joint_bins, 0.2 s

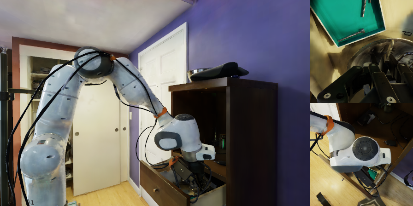R joints 2 13 -13 -134 35 161 -39, 574 -126 129, 34 7 -94, 3 100 9, 22. Camera 100 -621 511, 45 90 -1, 90 -45 0

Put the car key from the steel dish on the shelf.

128 128 128 128 128 128 129 0
